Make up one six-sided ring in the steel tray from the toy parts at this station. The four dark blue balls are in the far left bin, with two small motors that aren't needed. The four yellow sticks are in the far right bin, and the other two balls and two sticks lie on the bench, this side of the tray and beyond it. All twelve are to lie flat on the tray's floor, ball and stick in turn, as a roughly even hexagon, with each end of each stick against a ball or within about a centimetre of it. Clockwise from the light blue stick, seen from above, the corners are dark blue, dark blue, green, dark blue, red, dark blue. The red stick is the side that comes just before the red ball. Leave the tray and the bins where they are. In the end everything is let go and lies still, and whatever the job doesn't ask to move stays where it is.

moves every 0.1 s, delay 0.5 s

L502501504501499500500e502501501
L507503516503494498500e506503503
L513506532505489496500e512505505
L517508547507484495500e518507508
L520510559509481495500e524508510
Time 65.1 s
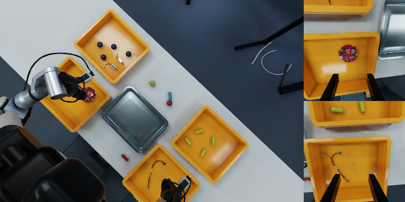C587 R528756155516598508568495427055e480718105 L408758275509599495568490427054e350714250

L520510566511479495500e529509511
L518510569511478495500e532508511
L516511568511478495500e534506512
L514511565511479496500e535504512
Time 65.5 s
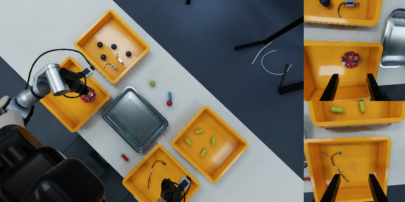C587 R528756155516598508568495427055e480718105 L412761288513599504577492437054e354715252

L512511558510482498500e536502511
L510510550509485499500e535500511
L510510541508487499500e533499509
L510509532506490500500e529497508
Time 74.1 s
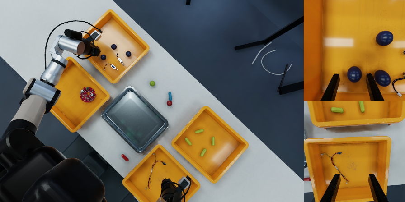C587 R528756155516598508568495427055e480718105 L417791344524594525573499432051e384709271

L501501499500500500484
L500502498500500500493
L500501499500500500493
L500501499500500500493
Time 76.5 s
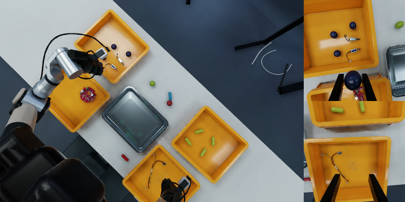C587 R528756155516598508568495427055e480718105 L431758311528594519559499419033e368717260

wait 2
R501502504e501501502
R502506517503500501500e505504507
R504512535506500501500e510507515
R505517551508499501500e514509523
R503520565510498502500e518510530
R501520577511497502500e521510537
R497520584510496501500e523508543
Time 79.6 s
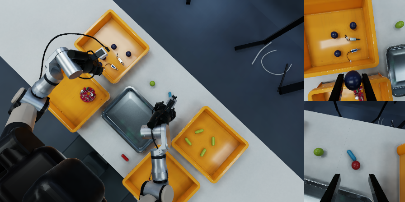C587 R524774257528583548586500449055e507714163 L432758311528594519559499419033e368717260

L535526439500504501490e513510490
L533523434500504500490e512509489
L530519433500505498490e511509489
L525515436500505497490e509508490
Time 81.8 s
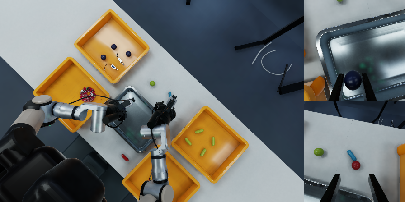C587 R524774258528583548586500449055e507714164 L459780254530594516551499414033e378725250

R502512502 L499508499
R502512502 L499508499
R502512503 L500508500
R502512503 L500508500
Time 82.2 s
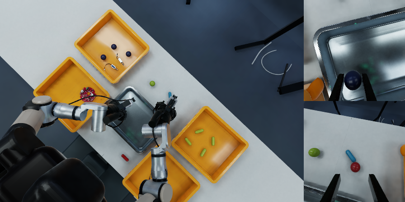C587 R525779258528583548586500449055e505714165 L459783254530594516551499414033e377725250

R502512502 L500508500
R502513502 L500509499
R502513503 L500509499
R502512503 L500508499
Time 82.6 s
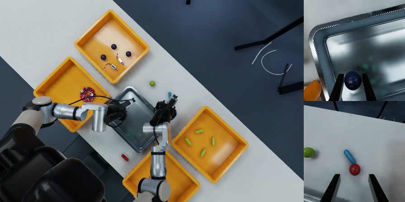C587 R526784259528583548586500449055e504715167 L459786254530594516551499414033e377725249

R502512503 L500508500
R502512503 L500508499
R501509502 L499507499
R500505502 L500505499
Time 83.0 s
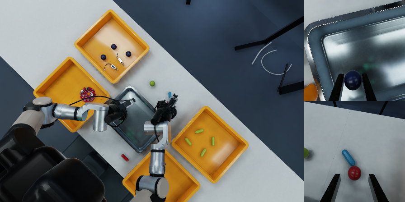C587 R527789260528583548586500449055e501715170 L459790254530594516551499414033e377726248

R500502501500500500470 L500503500500500500514
R499501500500499500470 L500501500500500500511
R500500500500499500483 L500500500500500500507
R500500500500500500493
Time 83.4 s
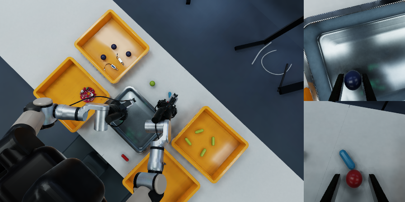C587 R528794262529583548586500449055e499714174 L459793254530594516551499414033e377726248

R501500499500500500493
R501500499500500500493
R499491497 L500490500
R497482494 L500481500
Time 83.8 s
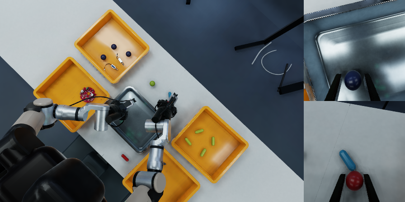C587 R528795262528583548586500450033e499714175 L459794254530594516551499414042e377726247

R488468493500498500490 L501467510501499498500
R480459492500496500490 L501458519502498496500
R473464497501494500490e515497483 L502463527503498495509
R472473499501494500490e509497491 L502472530503498496509
R482487500500496500490 L500486519502498498506
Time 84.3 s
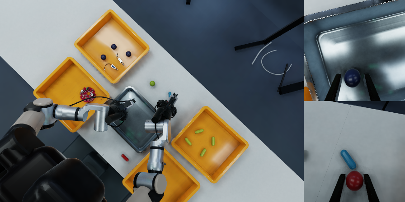C587 R527791261528583548586500450033e501714172 L459790254530594516551499414042e377726249

R495496500 L500495507
R501501498
hold
hold
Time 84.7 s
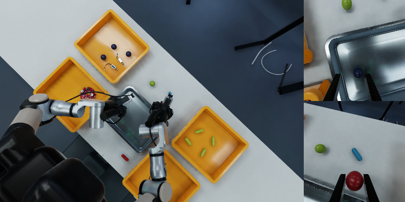C587 R517777259525583550590500456033e505714165 L459776263534592520553499415050e375723253

hold
L502499505e501500501
L508499519502500498500e503500501
L515498538503500495500e507501501
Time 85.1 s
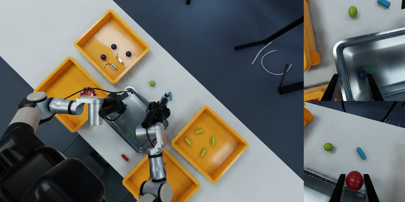C587 R516776260524583551590500457033e506714164 L460775265535591521553499415051e375722254

L519496554504499494500e510501500
L518494567505497493500e513502501
L514493574505496491500e514501501
L506494578505495490500e514501500
L497497576505494491500e514501500
L490500569505493492500e513501500
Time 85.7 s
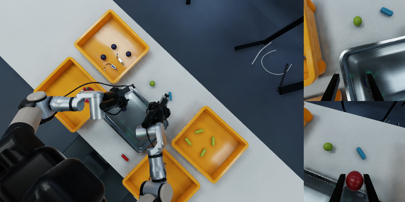C587 R516776259524583550590500457033e506714164 L463775275539589524553500415051e376722255

L485502559504493492500e512501499
L483505547503494494500e510501499
L485506533502495496500e508500500
L492504518501497497500e505500500
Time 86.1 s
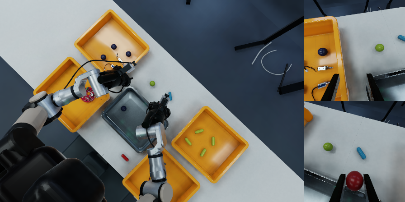C587 R516776259524583550590500457033e506714164 L467772310549580534557500418051e382723255

L498502506e503500499
hold
hold
hold
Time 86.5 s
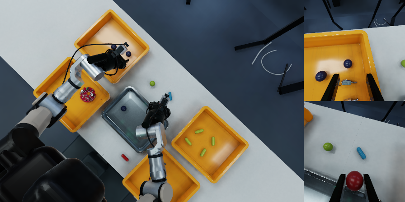C587 R516776259524583550590500457033e506714164 L461773329552574542563500422051e386723255

hold
hold
hold
R479505502500497500490e495503503
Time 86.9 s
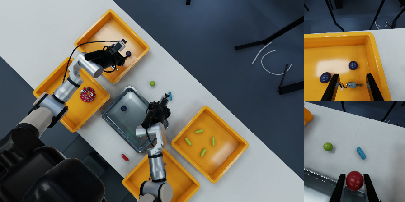C587 R516776259524583550590500457033e505714165 L460774332552573543564500423051e387723255

R431515505499490500490e484508509
R392520504500483500490e474512514
R406513502501484500490e478510511
R458505500501492500490e490504505
R492501500
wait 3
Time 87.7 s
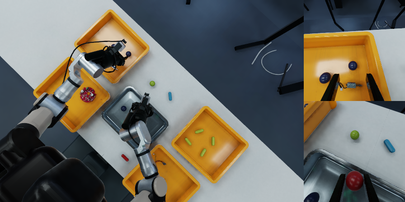C587 R488781260516583553596500471033e500717167 L460774332553573543564499423051e387723255

R500502501 L501505501
R500506500 L503511503
R500508499 L504513503
R498508500 L505513503
R498507500 L505513503
R499507500 L505513503
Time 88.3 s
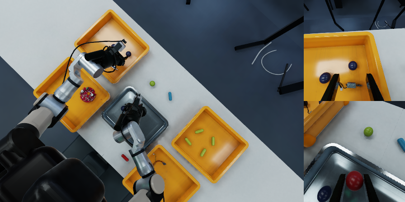C587 R481782260514583554597500475033e498718168 L460774332553573543564499423051e387723255

R499508500 L505513503
R499508500 L505513503
R499508500e500498505 L504513502
R499507500e501497505 L504513502
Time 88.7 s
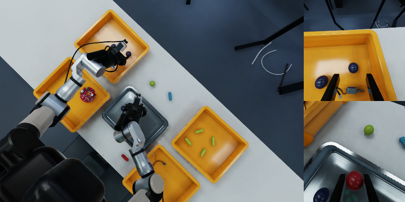C587 R482785260514583555597500475033e497719168 L462780334553573544564499423051e390722256

R500506501 L505513503
R501507501 L505513503
R500507501 L505513503
R499507501 L505513503
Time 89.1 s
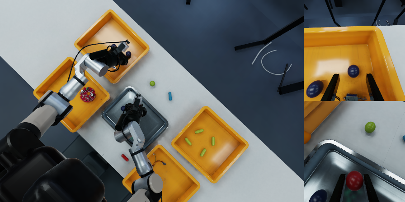C587 R481788260514583554597500475033e496719168 L463785335553573544564499423051e394721257

R499506500 L504508502
R499505500 L503504501
R499503500500500500514 L501502501500500500473
R498501500500500500511 L500501500500500500473
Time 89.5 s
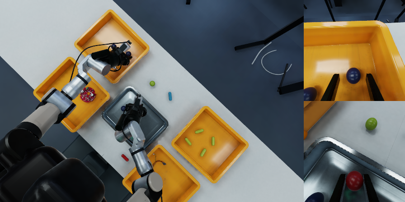C587 R482791260514583555597500475033e496719169 L465791337553573543564499423051e399718260

R498500500500500500508 L500500500500500500484
Re502497503 L500500500500500500493
Re502497503 L500500500500500500493
L500500500500500500493
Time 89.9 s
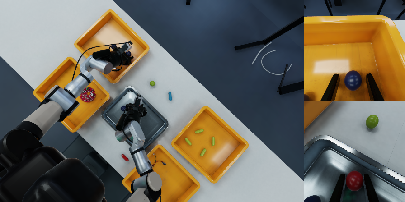C587 R482793260514583554597500475035e495719170 L466794337553573543564499423041e402715262

R501491501 L497491498
R500483501 L495483496
R506470497499504500500 L492472487501504501490
R511461493498507500500 L492463480500507501490
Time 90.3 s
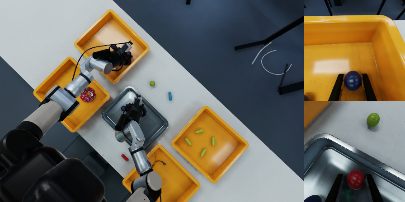C587 R481794260514583554597500474043e495719170 L466794337553573543564499423033e402716261

R521461488498511501512 L497463472501510501490
R529466482498514502512 L502468466501513500490
R529473481498514501507 L505475467500512500490
R524478483498512501500 L504479472500510501490
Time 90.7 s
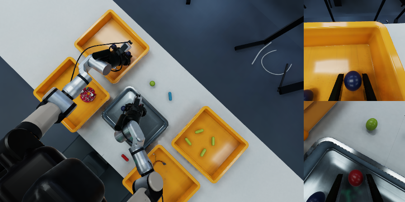C587 R481789260515583554596500474043e497718169 L466788335554573542564498423033e397719259

R512489490498506501500 L503488484501506501490
R505497497 L500497496
L498501501
L498500501
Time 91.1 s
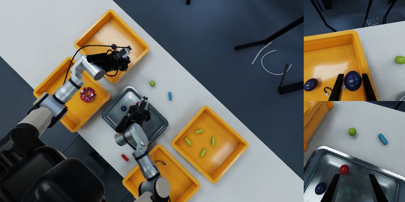C587 R491774254522585548591500458054e504715166 L466774323559573534551498414033e386723254

hold
hold
hold
hold
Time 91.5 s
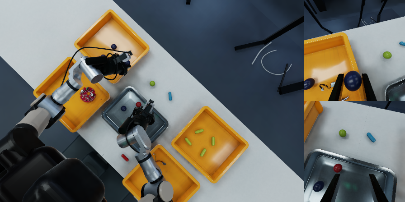C587 R495770250525586544587500451055e507713164 L468770317561573530545499411033e383724253

hold
R507500499500504501500e500500500
R527500498500514502500e502499499
R553501494500527505500e503498499
R574502485499539508500e505497498
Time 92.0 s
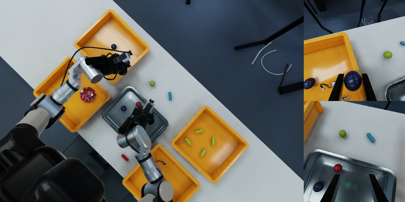C587 R495770251525586544587500451055e507713164 L467770318561573530545499411033e383724253

R586503473499548510500e506496497
R587504461500554512500e507496496
R579507449500558515500e507496495
R566510441500558516500e507495494
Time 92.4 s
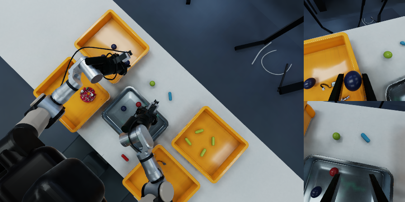C587 R506770250530587539576503435055e508712164 L467770318561573530545500411033e383724253

R550511439500555517500e507496493
R534511442500550516500e506496493
R520511451501542514500e505497493
R510509464501531512500e504498494
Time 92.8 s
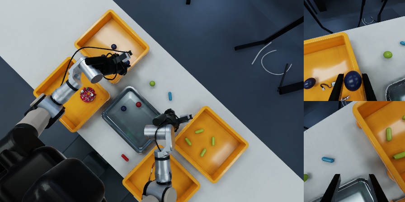C587 R536771237535592516519510402055e510711163 L467770318561573530545500411033e383724253

R504506479500519508500e502499498
R501502492500508503500e501499500
hold
hold
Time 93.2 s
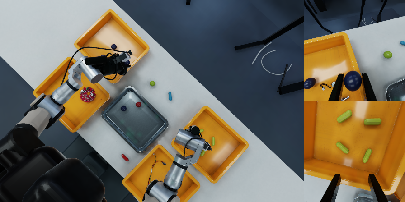C587 R555775213516599496443506418055e513709161 L467770318561573530545500411033e383724253

hold
hold
L505501495500501500490e501500500
L517503480500507500490e503501499
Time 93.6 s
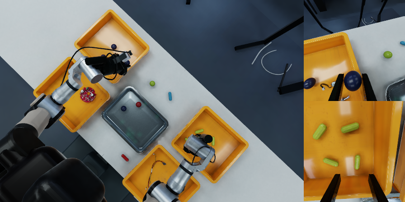C587 R557777206506600494425500433055e514709160 L467770318561573530545500411033e383724253

L533505459500514500490e506501498
L545507437501521499490e509502497
L550510417501526499490e511503496
L547512402500529500490e512503495
L540512392500531500490e513502495
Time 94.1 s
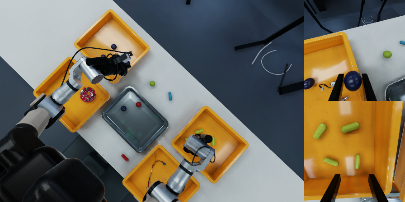C587 R557777206506600494425500433055e514709160 L469771315561574528541500409033e383724253

L529512388499531500490e512502495
L516512390498529500490e510502495
L506510399498527499490e509502495
L498508414498523499490e507502495
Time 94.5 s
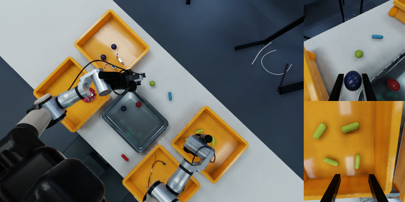C587 R557777206506600494425500433055e514709160 L485775288567574510513502401033e386724252

L494506435498517500490e505501496
L495503461499510500490e504501498
L499500485500504500490e502500499
L502498497
